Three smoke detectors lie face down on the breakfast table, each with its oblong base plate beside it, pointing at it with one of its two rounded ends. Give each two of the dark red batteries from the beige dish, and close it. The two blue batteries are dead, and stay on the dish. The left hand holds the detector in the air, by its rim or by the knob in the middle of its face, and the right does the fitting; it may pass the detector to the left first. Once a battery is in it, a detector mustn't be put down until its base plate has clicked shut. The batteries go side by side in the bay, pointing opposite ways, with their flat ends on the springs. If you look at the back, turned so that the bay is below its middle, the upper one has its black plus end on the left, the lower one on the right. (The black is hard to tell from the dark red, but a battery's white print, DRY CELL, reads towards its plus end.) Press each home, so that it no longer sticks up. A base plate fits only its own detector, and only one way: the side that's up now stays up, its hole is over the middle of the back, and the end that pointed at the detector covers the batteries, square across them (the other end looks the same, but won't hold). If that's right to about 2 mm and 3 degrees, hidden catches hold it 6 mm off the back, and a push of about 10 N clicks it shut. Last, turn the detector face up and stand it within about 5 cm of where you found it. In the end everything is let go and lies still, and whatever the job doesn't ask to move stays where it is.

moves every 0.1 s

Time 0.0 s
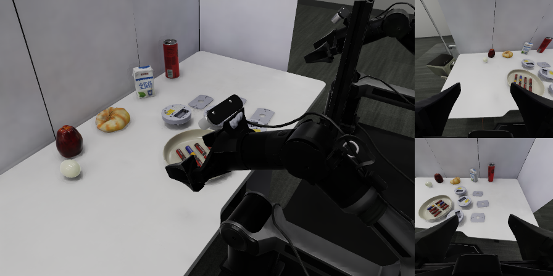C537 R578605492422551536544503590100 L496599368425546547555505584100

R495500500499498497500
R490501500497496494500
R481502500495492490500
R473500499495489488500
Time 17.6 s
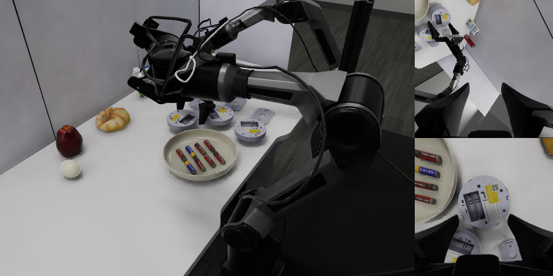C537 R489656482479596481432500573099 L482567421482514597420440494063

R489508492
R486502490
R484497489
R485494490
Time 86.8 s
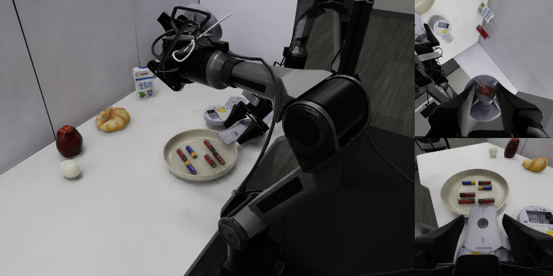C537 R521653455426557464457500590076 L496570434503520598425436516042

hold
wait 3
R500499500500500500469
R500500500500500500469
R500500500500500500483
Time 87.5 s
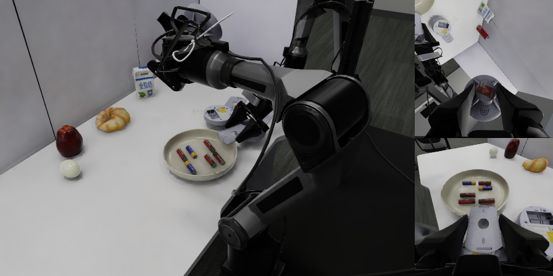C537 R521653455426557464457500590060 L496570434503520598425436516042

R500500500500500500486
R500500500500500500486
R500500500500500500486
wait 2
R500496500
R500492500
R500485500
R500481501
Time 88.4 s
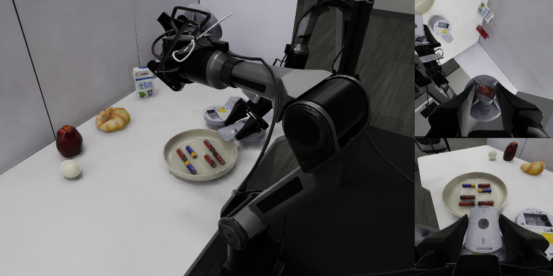C537 R520650456425556465457500590060 L496570434503520598425436516042

R501482500
R502484500
R502490500
R502495500
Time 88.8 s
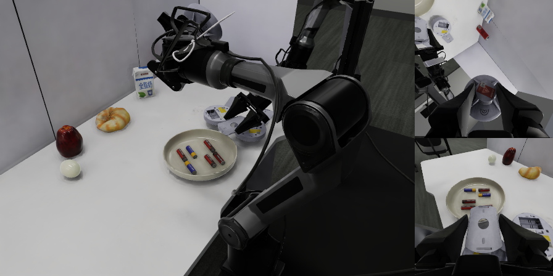C537 R520645456425556465457500590060 L496570434503520598425436516042

R502499500
hold
hold
hold
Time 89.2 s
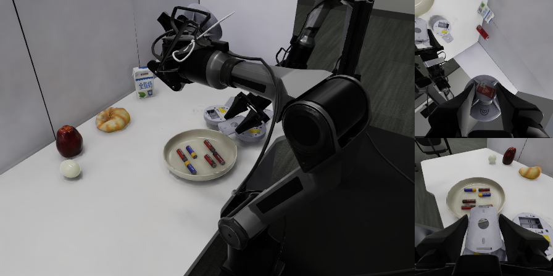C537 R520645456426557465457500590060 L496570434503520598425436516042

hold
hold
hold
R499490500499501499490
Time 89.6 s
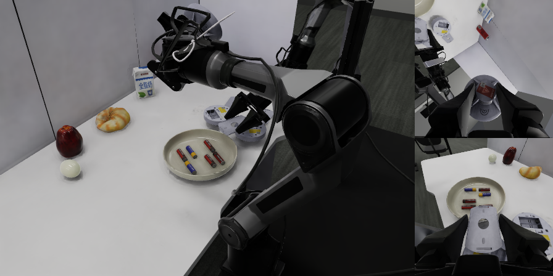C537 R520644456426557465457500590060 L496570434503520598425436516042

R497481499497502498490
R487475514493512494490
R479474529490523491490
R474482545485534488490
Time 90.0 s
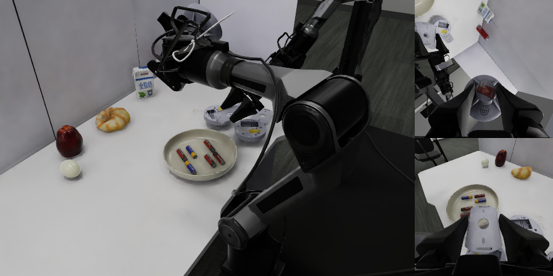C537 R516636460424559471471509595060 L496570434503520598425436516042

R473491555482541486490
R476501557479544486490
R480508556478545485490
R484517551476544484490
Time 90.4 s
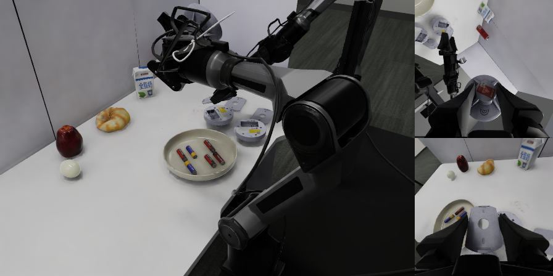C537 R507634477425566494520531593060 L496570434503520598425436516042

R487522548475543484490
R488522542473541483490
R489521538472540483490
R489517531469537482490
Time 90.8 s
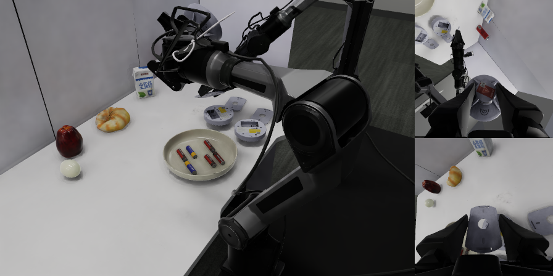C537 R501639490439579506565546561060 L496570434503520598425436516042

R489514525467534481490
R492511519463531481490
R495509514461529481490
R498508511459527483490
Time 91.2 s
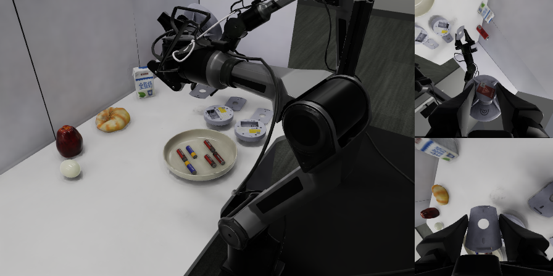C537 R497641498456589492588545515060 L496570434503520598425436516042

R499506509458527485490
R498505510457526487490
R497503511456526489490
R495502513457525492490
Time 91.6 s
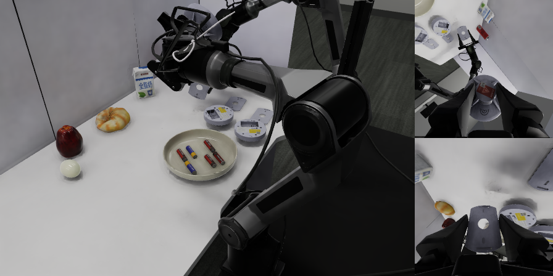C537 R495641502461585464591529469060 L496570434503520598425436516042

R495503514457523493490
R495511515462520496490
R495518515467517497490
R497524509478511499490
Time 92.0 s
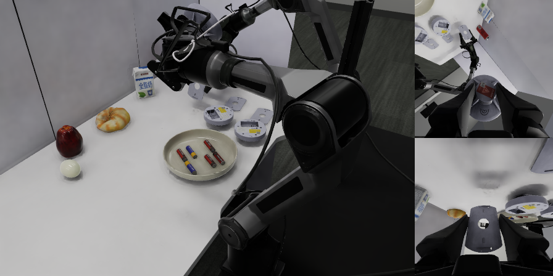C537 R494645508455569444581506442060 L496570434503520598425436516042

R499526504487506500490
R500517501493502500490
R501510499496501500490
R501506500497501500490
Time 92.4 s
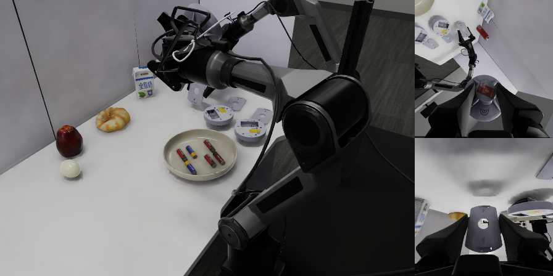C537 R493649509453566441579502439060 L496570434503520598425436516042

R501504500497501500490
R502504500497501500490
R502504500497501499490
R502504499
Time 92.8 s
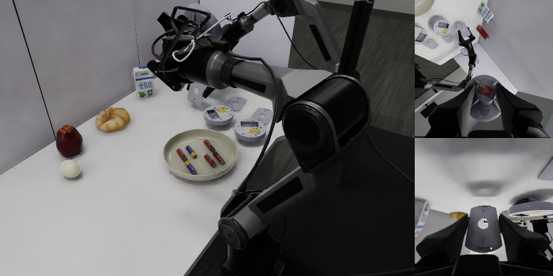C537 R493650509452565441579502438060 L496570434503520598425436516042

R502503498
R502501498
hold
hold
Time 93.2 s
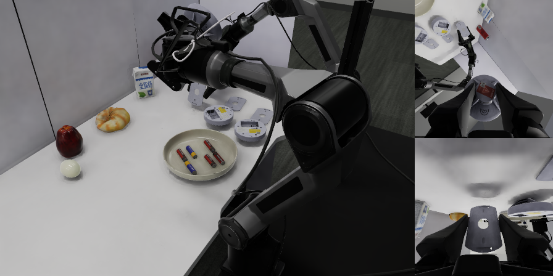C537 R493650509453564440579501438060 L496570434503520598425436516042

hold
hold
R500505500500500500507
R500510500
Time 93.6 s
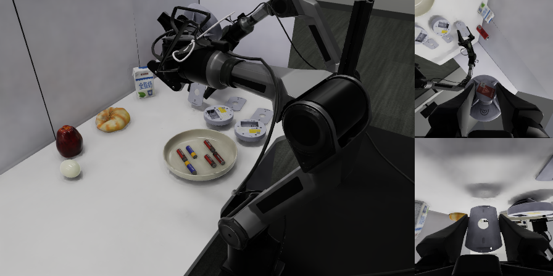C537 R493651508453564440579500439060 L496570434503520598425436516042

R499513501
R499513501
R499510502
R498507503
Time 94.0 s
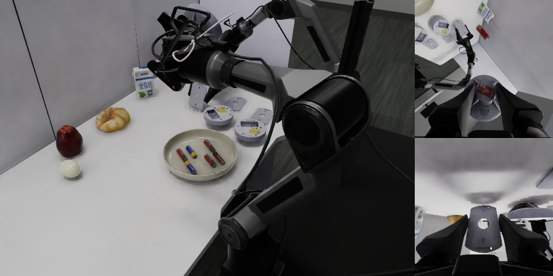C537 R494654507454563438579499439060 L496570434503520598425436516042

R500505506504501499500
R501504509505501498500
R503505511507501496500
R504505512509501495500
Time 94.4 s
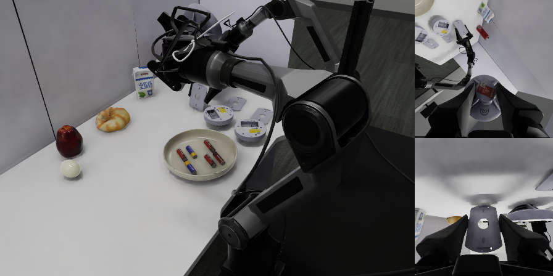C537 R494655508455565439579498439060 L496570434503520598425436516042

R505506514511501495500
R505508515512501494500
R505510514512501494500
R505512514513501493500
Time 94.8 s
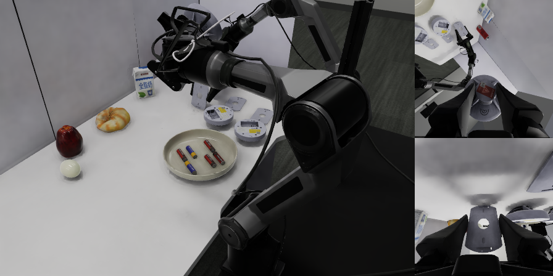C537 R496655510458571443579498439060 L496570434503520598425436516042

R505514515513501493500
R505515516514501493500
R505517516513501493500
R506519516513501493500
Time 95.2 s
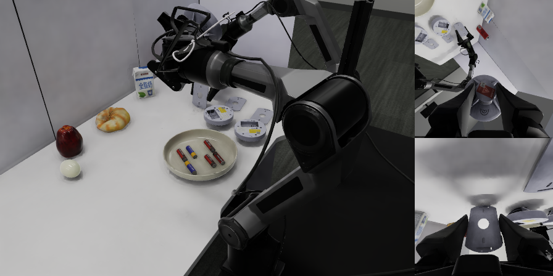C537 R496654510462576448579498439060 L496570434503520598425436516042

R505518515511501495500
R505518515510501496500
R505519515508501497500
R505519515508501497500
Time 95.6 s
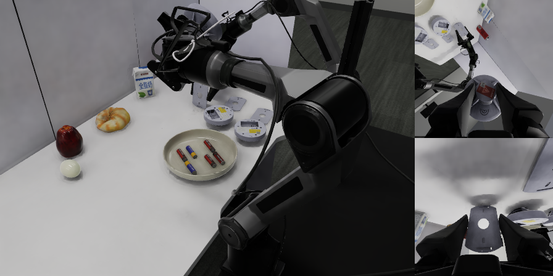C537 R496654510463578449579498439060 L496570434503520598425436516042

R505519515508501497500
R505518515508501497500
R505518515508501497500
R505519515508501497500
R505519515508501497500
R505518515508501497500
R505519515508501497500
R505519515508501497500
R505518515508501497500
R505519515508501497500
R505519515508501497500
R500500500500500500500
hold
R501502501
R501503503
R501503502
R501503502
R501503503
R501503502
R501503502
R500501500499500504509
R499499498496501507500
R501501500492501510500
R501501501489500511500
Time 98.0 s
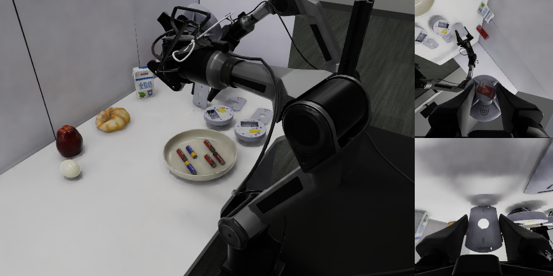C537 R497655511457573446579500438061 L496570434503520598425436516042

R501502502487500512500
R502503502486499512500
R501503501490500509500
R500503499494500505500
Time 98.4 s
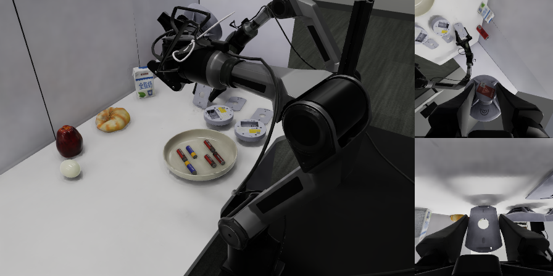C537 R498655512450560437578501438061 L496570434503520598425436516042

R501504500
R502505502500499500500
R503506503
R504508504502500498500
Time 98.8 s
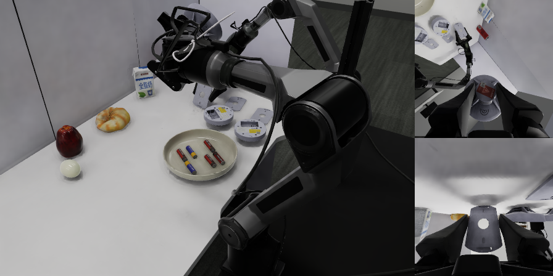C537 R498655512449558437578501438061 L496570434503520598425436516042

R504508506503500498500
R505509506504500497500
R504509506504500497500
R503509505504500497500
R503507504503500498500
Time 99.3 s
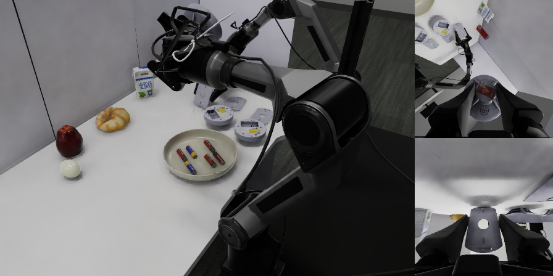C537 R499656513450560437579501438061 L496570434503520598425436516042

R502507504503500498500
R501506503503500498500
R501505503
R500504502
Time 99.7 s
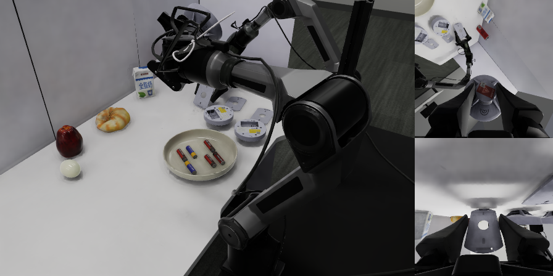C537 R499657513451561438579501438061 L496570434503520598425436516042

R500503500
hold
hold
R499499499
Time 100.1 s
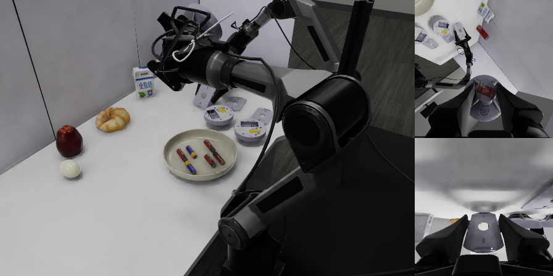C537 R500659514452564440579501438061 L496570434503520598425436516042

R499498499
R499497498
R499497499
R499497499
R499497499
R499497499499500501518
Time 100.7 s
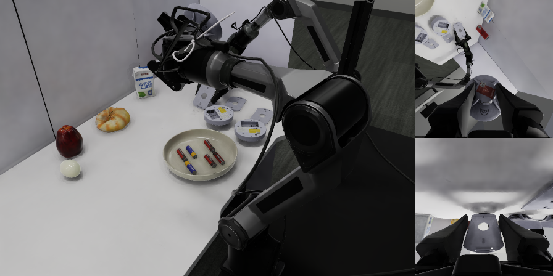C537 R500659514452564440579501438065 L496570434503520598425436516042

R499497499499500501518
R499497499499500501509
R500498499
R500498499
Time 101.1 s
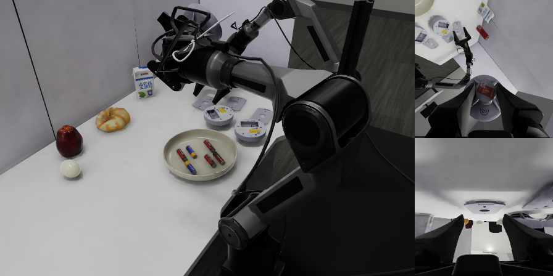C537 R499658514451563440578501438077 L496570434503520598425436516042

hold
hold
hold
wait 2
R500493499503499496500
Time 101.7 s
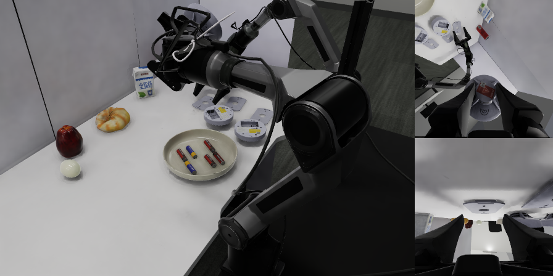C537 R500658514452563439579501438077 L496570434503520598425436516042

R501485499506497491500
R500488501516497482500
R499492503525496475500
R501496505533499471500
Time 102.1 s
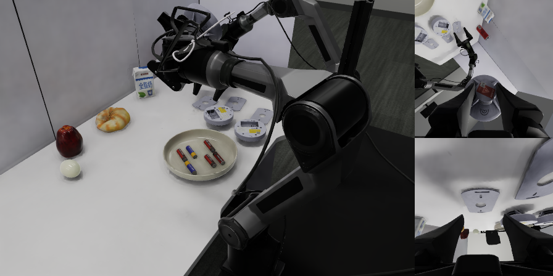C537 R500656512470580448582493443077 L496570434503520598425436516042

R502498508538502470500
R502496511538504476500
R500494514536505483500
R498498514528504491500
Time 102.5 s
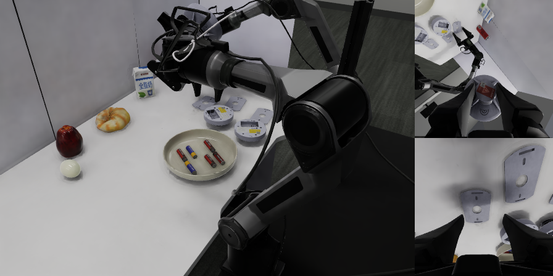C537 R503656512497598483580492440077 L496570434503520598425436516042

R495502514522503496500
R493501512514502500500
R493499509508501502500
R494499507505501502500
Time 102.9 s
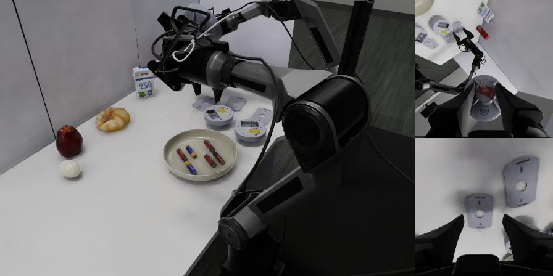C537 R503657514501600496578497438077 L496570434503520598425436516042

R494499505503500502500
R494499505503500502500
R494499504503500503500
R495499504502500502500
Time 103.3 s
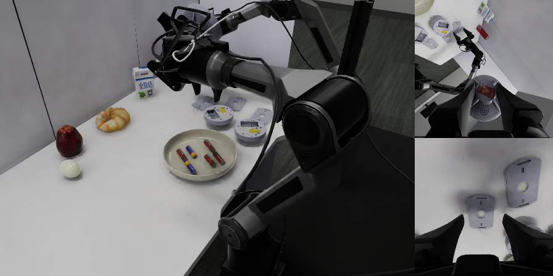C537 R502657515500600498578499438077 L496570434503520598425436516042

R497499502
hold
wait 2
R497507499
R495514498502500499500
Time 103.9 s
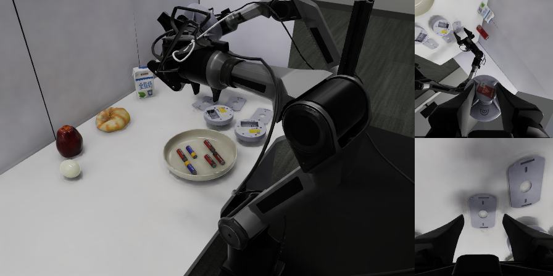C537 R501658515499600499578500438077 L496570434503520598425436516042

R496518498
R498517498
R499513499
R501512500
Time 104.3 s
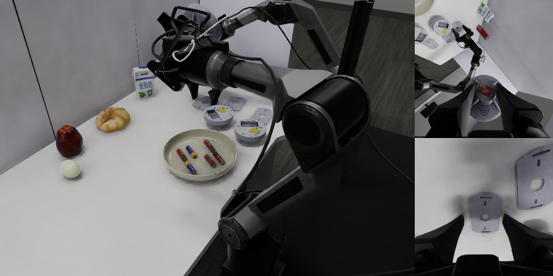C537 R499662515499600500578501438077 L496570434503520598425436516042

R502510499
R503508499
R504506499
R504505499
R504505499
R504504499
R504504499
R504503499
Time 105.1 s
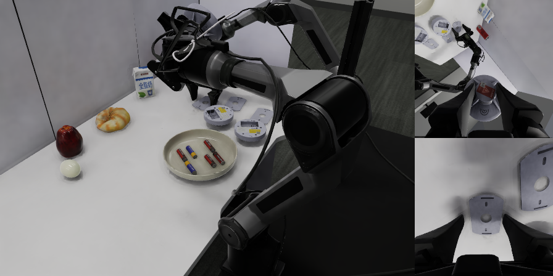C537 R499663515498600501578502438077 L496570434503520598425436516042

R504503499499500499467
R503503499499500499467
R503502499499500499482
R502502498499500499486
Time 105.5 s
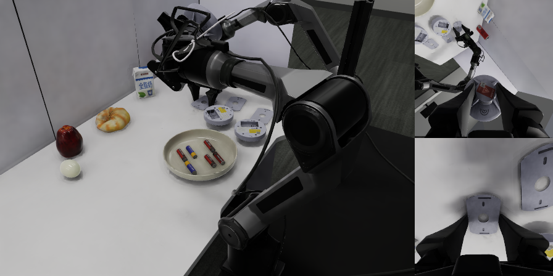C537 R499663515498600501578502438060 L496570434503520598425436516042

R502502498499500499486
R502502498499500499486
R502502498
R502502499
R502495499
R502489498
R502477497
R501466496499499500490
R497447488496497504490
R490430480494495510490
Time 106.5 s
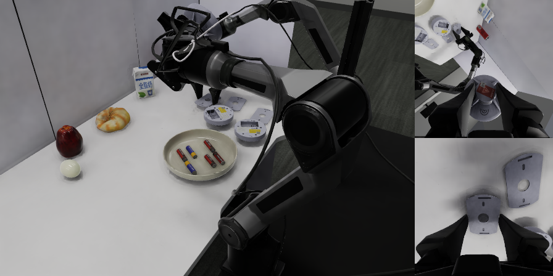C537 R502657513502600497579497439060 L496570434503520598425436516042

R487419466491491516490
R488417454489488520490
R492418446488484523490
R496421443487481524490
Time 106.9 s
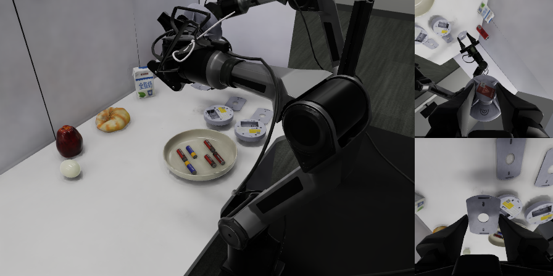C537 R500635498485597482586504449060 L496570434503520598425436516042

R497419445489479525490
R498417447492479527490
R499414449493480528490
R500413450493482529490
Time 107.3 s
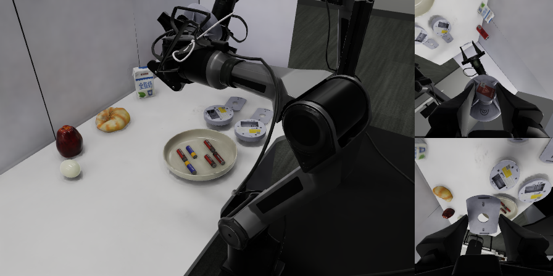C537 R500612481467588466592522467060 L496570434503520598425436516042

R502413451493484529490
R505413451493486529490
R509413451492487529490
R512412451491487530490
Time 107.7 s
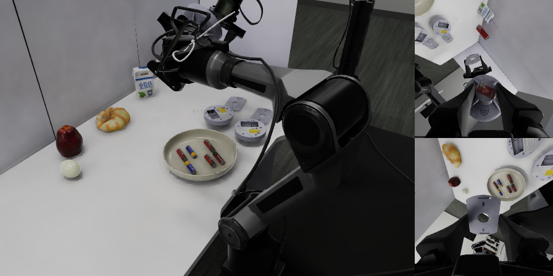C537 R502590466452573452587544478060 L496570434503520598425436516042

R513415451491488529490
R513418452491489529490
R509430455492492526490
R506438458493493524490
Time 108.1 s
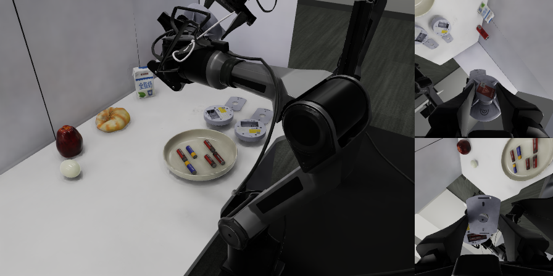C537 R505571450444555438578561483060 L496570434503520598425436516042

R499455466495496518490
R495469473496498514490
R496474484498500511490
R497478493499501509490
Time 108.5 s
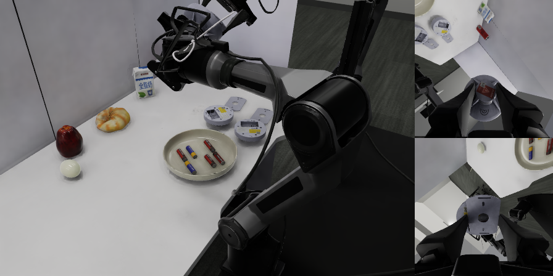C537 R504566441441547434572567484060 L496570434503520598425436516042

R499481498499501507490
R499482500499501506490
R500482500499501506490
R500482500499501506490
R500483500499501505490
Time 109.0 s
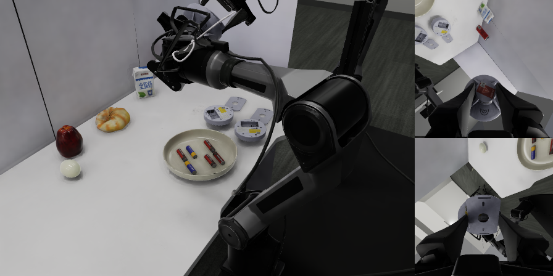C537 R504565441440546435571568483060 L496570434503520598425436515042

R501485500499500504490
R502490500
R503494500
R502497500
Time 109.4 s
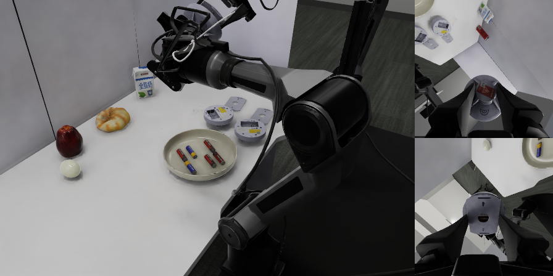C537 R504562441438544434569570482060 L496570434503520598425436515042

hold
hold
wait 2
R500503499500500501490
R499506499499500502490
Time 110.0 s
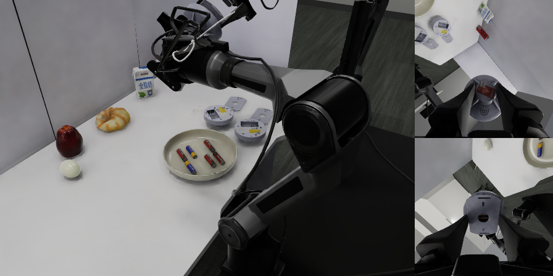C537 R504562441438543434568571482060 L496570434503520598425436515042

R498506498
R497506499
R496504499
R495503498
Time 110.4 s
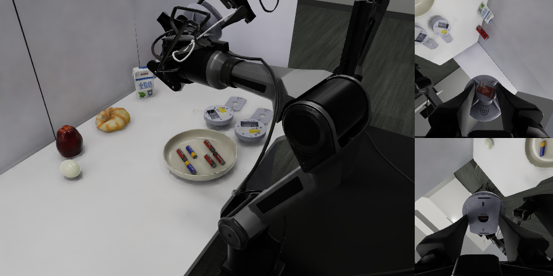C537 R504562440438541434567572482060 L496570434503520598425436515042

R495504498
R495504498
R495504499
R495504500
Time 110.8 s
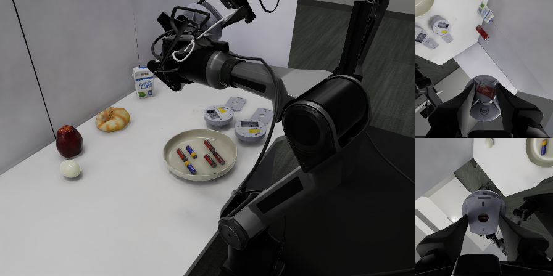C537 R504562440438541434567572482060 L496570434503520598425436515042

R495505501
R495505501
R496504500
R497504500
R498502500
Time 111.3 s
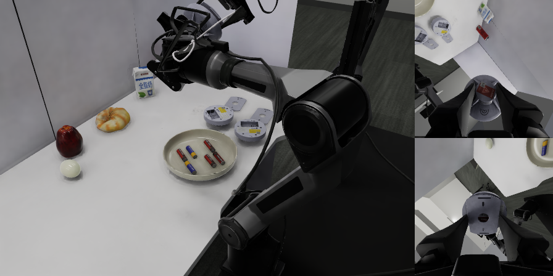C537 R503563440437541434567572481060 L496570434503520598425436515042

R499503500
R499502500
R499502500
R500502500
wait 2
R500503499
R500504499
R499505499
R499506498
R498508497
